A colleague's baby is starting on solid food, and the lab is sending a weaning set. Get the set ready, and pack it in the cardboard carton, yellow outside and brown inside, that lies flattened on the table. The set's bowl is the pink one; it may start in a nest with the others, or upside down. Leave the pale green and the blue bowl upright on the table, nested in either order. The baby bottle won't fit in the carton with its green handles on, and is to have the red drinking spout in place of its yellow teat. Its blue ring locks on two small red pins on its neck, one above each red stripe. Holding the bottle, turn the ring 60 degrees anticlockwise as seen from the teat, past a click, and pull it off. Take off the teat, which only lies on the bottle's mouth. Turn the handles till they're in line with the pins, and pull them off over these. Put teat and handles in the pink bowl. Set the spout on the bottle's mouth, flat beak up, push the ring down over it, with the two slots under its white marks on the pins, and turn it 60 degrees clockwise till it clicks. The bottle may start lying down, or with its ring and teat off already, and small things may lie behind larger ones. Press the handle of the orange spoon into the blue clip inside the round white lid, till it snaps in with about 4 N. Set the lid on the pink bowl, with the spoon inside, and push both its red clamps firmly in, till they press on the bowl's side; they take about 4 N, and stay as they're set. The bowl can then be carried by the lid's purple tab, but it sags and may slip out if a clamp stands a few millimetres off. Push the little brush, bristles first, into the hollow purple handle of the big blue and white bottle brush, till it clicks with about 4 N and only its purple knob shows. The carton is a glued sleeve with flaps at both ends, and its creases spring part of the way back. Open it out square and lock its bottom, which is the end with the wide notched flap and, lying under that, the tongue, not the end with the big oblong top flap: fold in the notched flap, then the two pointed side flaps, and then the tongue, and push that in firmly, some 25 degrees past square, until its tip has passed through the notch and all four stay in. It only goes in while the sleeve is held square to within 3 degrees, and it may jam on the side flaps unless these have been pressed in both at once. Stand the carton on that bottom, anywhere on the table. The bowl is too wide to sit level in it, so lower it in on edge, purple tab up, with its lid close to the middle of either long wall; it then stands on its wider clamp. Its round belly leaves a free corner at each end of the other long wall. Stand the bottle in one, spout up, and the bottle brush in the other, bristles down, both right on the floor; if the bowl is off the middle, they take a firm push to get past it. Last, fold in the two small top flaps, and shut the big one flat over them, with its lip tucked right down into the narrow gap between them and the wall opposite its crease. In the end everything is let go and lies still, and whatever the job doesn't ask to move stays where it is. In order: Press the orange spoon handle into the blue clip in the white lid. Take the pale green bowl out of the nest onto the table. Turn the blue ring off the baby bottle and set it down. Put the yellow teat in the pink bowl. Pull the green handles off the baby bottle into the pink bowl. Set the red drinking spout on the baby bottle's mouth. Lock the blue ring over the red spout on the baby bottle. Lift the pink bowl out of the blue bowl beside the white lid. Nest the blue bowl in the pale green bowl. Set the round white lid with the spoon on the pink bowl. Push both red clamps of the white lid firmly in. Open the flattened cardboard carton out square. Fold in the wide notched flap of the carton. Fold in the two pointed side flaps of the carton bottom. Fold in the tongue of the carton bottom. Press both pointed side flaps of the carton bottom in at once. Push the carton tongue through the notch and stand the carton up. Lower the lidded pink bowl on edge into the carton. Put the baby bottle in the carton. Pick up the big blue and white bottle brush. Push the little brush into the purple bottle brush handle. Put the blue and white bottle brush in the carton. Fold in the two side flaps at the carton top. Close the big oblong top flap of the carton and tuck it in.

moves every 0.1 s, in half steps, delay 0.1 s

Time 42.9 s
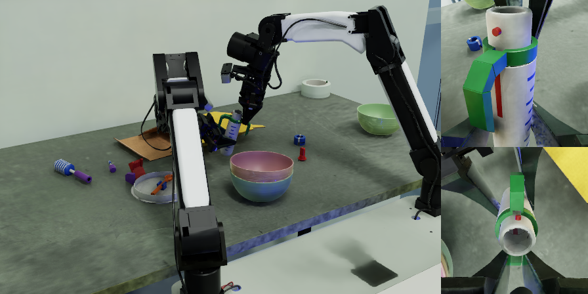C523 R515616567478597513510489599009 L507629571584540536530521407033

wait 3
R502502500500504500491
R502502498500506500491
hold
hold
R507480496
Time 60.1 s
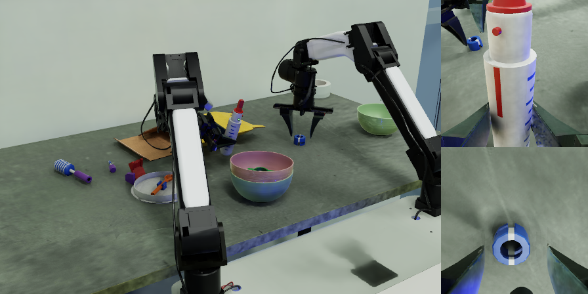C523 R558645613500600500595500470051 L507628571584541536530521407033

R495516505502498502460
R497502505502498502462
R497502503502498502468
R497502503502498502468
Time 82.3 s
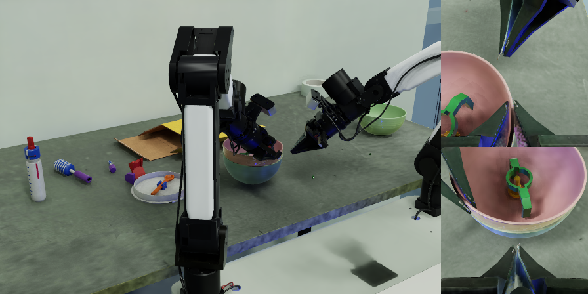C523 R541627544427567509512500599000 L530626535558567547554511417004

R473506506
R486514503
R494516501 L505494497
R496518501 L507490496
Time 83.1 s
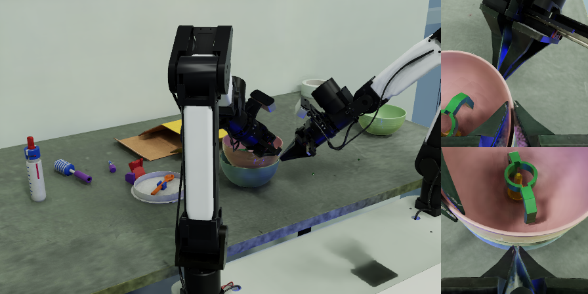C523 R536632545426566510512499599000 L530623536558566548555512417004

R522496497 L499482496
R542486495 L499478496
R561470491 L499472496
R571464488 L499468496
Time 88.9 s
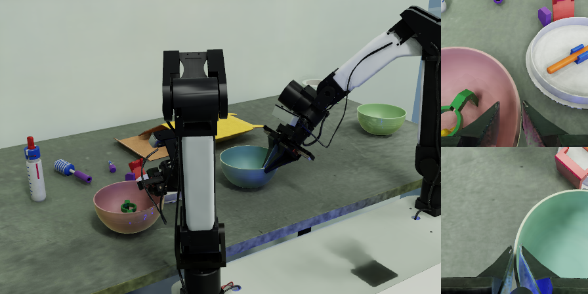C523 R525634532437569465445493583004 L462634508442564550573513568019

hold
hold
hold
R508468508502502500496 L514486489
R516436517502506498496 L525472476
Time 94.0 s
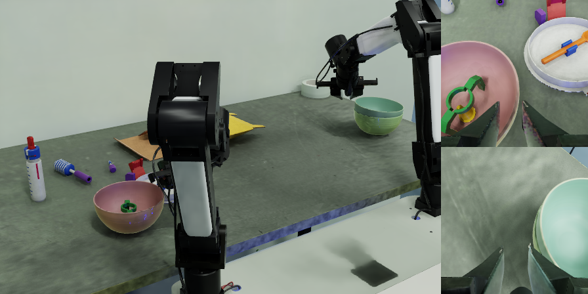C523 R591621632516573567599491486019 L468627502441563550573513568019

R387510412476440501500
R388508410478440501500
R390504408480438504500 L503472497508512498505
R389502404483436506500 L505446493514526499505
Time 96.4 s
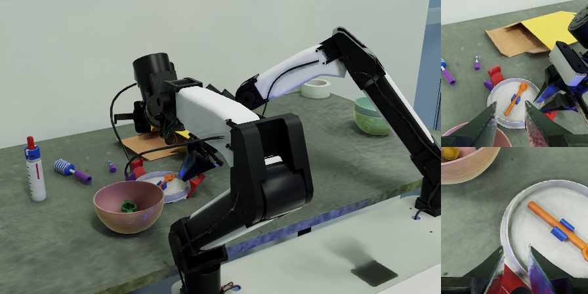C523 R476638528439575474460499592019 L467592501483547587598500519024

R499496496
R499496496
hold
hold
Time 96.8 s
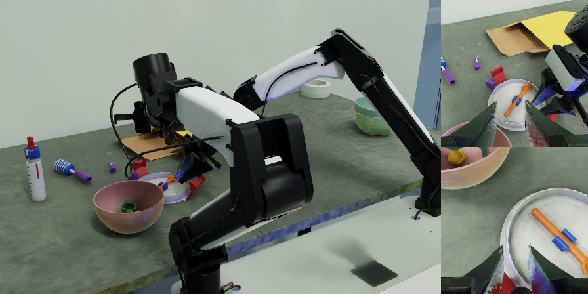C523 R475637527438574473458498591019 L467592501483547587598500519024

hold
hold
hold
hold
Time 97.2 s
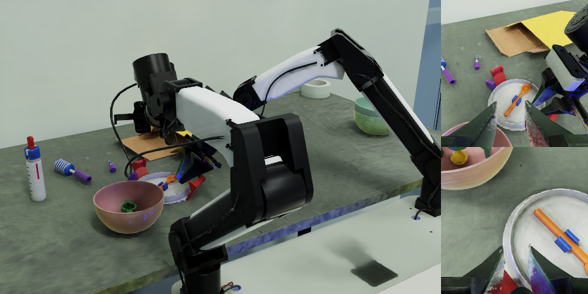C523 R475637526439574472458499591019 L467592501483547587598500519024

R489522486498506500500
R478546472498514500500
R467556472500512500500
R471564480501508496500
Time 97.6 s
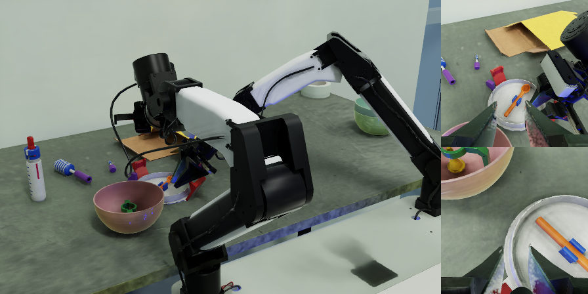C523 R472640523436572472460500592019 L467592501483547587598500519024

R487546499503506493480
R500524508503506495480
R507516503501504496492
R506514501
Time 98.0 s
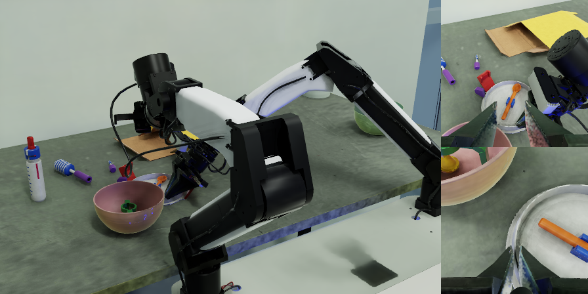C523 R468645521436572474462499592004 L467592501483547587598500519024

R506514501
R507514503
R506514501
R506514501
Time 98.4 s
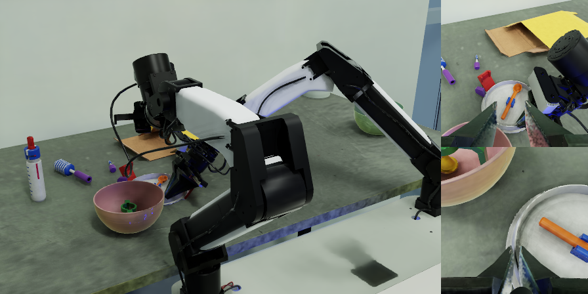C523 R468645521435572475463499593004 L467592501483547587598500519024

R508512500
R508514500
R506514501
R506514501
R508514500
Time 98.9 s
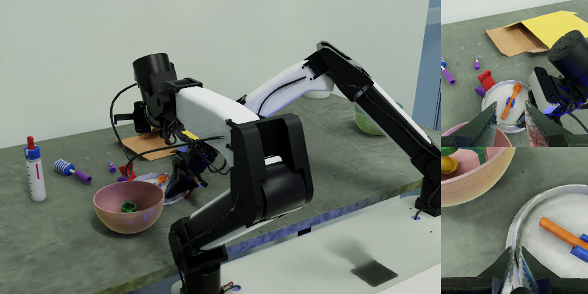C523 R468645521435572475463499593004 L467592501483547587598500519024

R508512498
R506512499499500494514
R506512499499500494511
R506510501499500496507
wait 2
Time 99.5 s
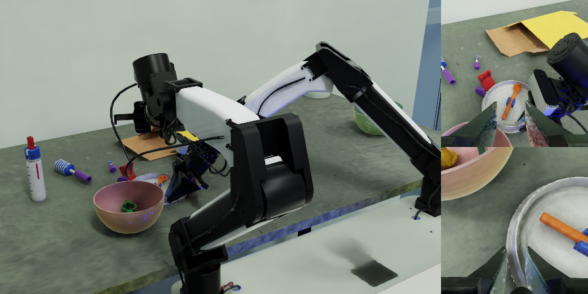C523 R469647521437573475463500593014 L467592501483547587598500519024

hold
R500496500507496486500
R498490498512490473500
R497488495517484464500
R498484492518480461500
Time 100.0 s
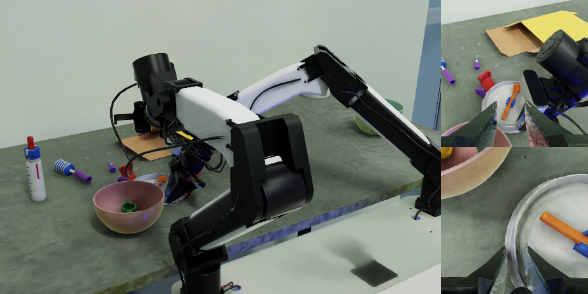C523 R468647522447581477460500592014 L467592501483547587598500519024

R505502495513486475500
R515520495505492487500
R500508500500498500485
R494498499501498504485
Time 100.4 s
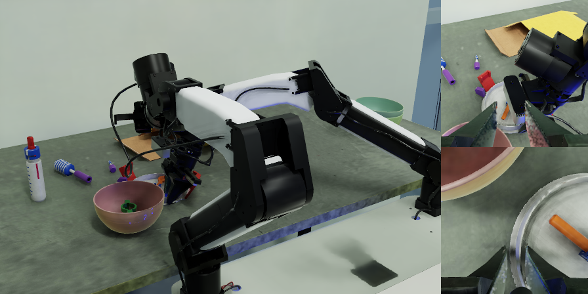C523 R469648521461590480454500589009 L467592501483547587598500519024

R498500498500498502495
R498500500
hold
hold
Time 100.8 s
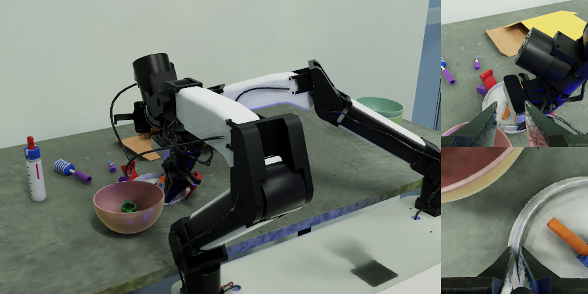C523 R468648521460589480454500589004 L467592501483547587598500519024

hold
hold
hold
hold
hold
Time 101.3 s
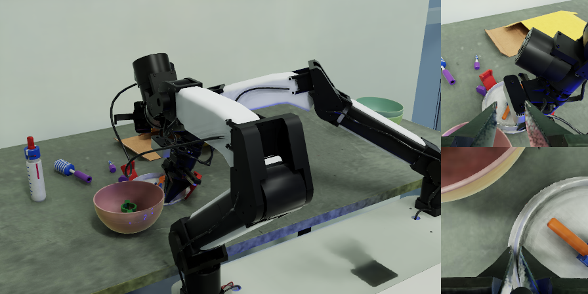C523 R468648521460589479454500589004 L467592501483547587598500519024

R500466502498502500496
R503430503496504501496
R492394512475524508496
R476368522457546518496
R471358527443558519496
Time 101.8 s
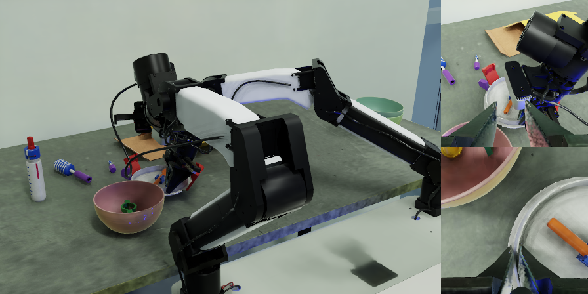C523 R469640522460588476462508592004 L467592501483547587598500519024

R467352528437560520496
R472350521432554519496
R478344521429552520496
R489334523426548516496 L504482526501516514500
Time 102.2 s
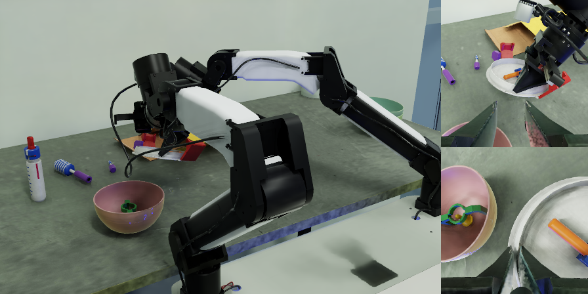C523 R465619528443574464496541591004 L467592501483547587598500519024

R495328526424544517496 L507466552502532526500
R508328525423536513496 L510444582507548543500
R515324523421530511496 L513436595514558552500
R529324520422524507496 L514442603517562558500
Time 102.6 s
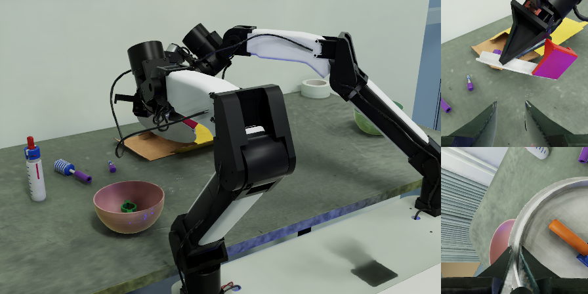C523 R465594534428552454517577561004 L468587512495545589599517497024

R540324516424518507496 L517450605521562557500
R552328513425510502496 L516462593521554551500
R560332511427506502496 L516468581520546545500
R563352507436500500496 L510478547514528528500
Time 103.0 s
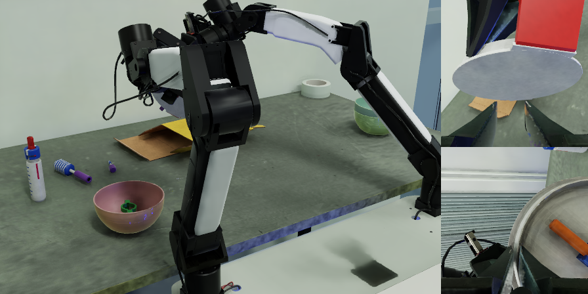C523 R471568539421529445525596515004 L470580531515538591581548467024

R560364501445498500496 L506486517507512513500
R541408493468496503496 L503492503503504503500
R523446491487496505496 L500494502
R512468489497496505496 L502496502
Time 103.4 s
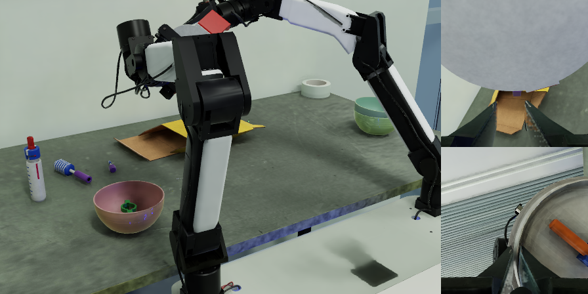C523 R478552542421515441528595487004 L471578535519536591574556462024

R512470489501496506496
R512472491502496508496
R512472491502496508496
R510474492501496506496
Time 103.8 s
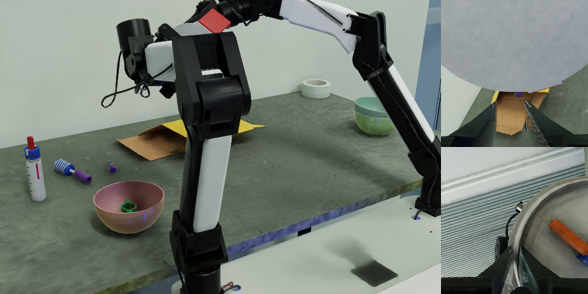C523 R478551541421514440528595486004 L471578535519536591573556462024

R509478494
R505490497
hold
hold
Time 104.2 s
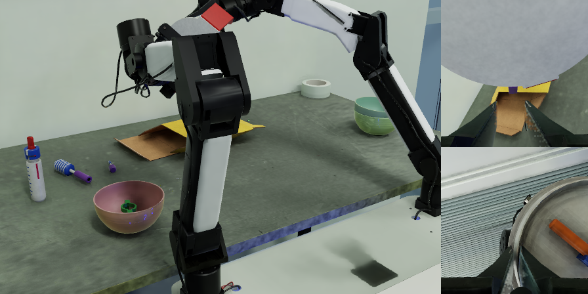C523 R479548540422512439526596487004 L471578535520536591573556462024

hold
L500508508515510493500
L500514516528518486500
L499518525542528476500
L498510529553534472500
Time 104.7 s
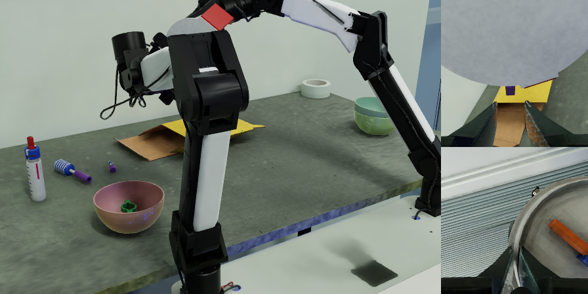C523 R480548540422513439526596486004 L471581538529525592574555462024

L509500533543528480500
L518486535530516489500
L523484538516506497500
L519492539506500499500
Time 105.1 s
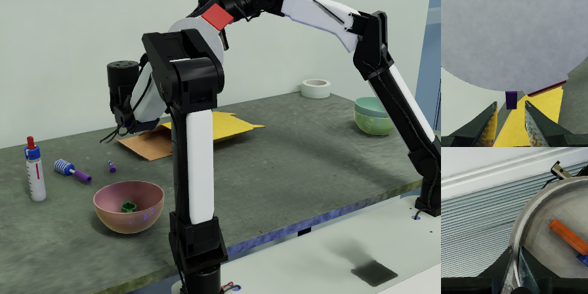C523 R480548540422513439526596486004 L473583545545500589575555463024

L509494525502498500477
L504498509502500500477
L497498503500498500489
L496498501500498500491
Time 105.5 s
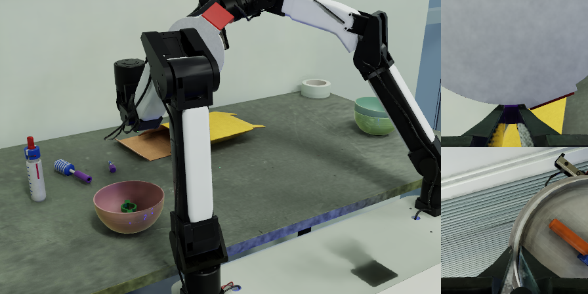C523 R480548541422512439526596486004 L475582549545498589575555463010

L496500501500498500491
L496500501500498498491
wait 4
R500502500500500500518
R500502500500500500518
R500502500500500500513
hold
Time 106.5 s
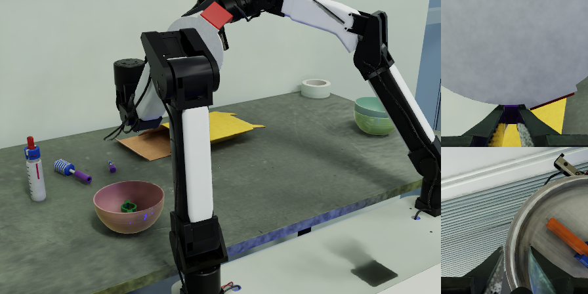C523 R480548540422513439526596487019 L475582549545498589576554463010

hold
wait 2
R522496516
R542492534
R555490547
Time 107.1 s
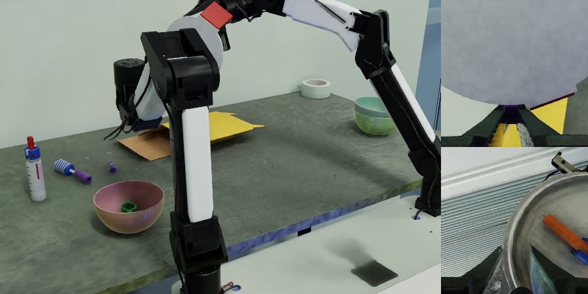C523 R482548542422512439526596487020 L475582549544498590576554464010

R557492547
R535498527
R515502511
R502504500
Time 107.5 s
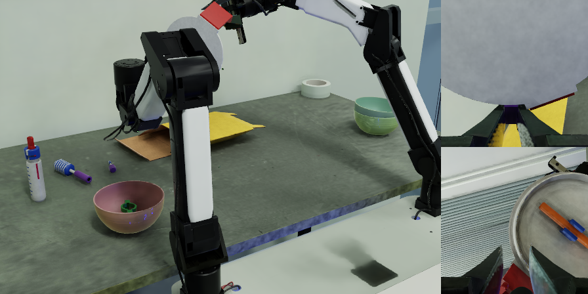C523 R490546549421512439525596487020 L475582549544498590576554464010

hold
hold
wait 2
R508532507519500510539 L492474481490486500491
R514564509539500520539 L484450463480474500491
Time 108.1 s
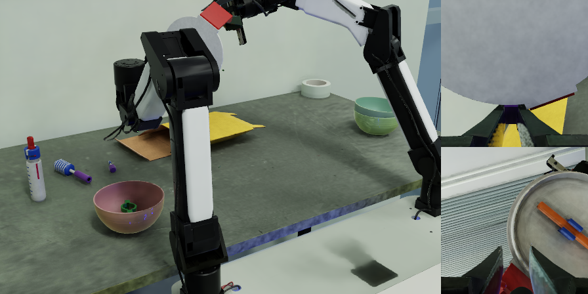C523 R490547548422513439525596488027 L475582548544499590576553464010

R516596515558498532525 L457464444465458499491
R518610515571496542506 L435502436450448497491
R513620505571492546500 L421548427439446493491
R509622494570488546500 L421568421437448493491
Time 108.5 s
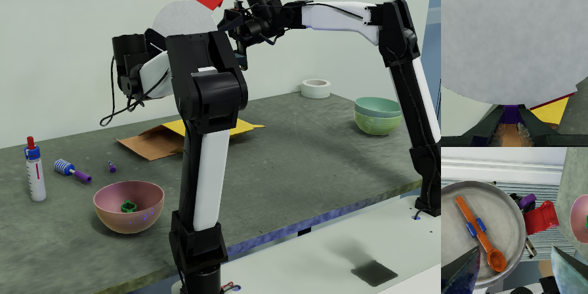C523 R495567549421518441508598520059 L467576537519520596585546474010

R502620479559482544500 L432578413438454495491
R499618467552476542500 L439578407440460499491
R494614454546472541500 L446574403440466499491
R494618446542470540500 L452572402440470499491
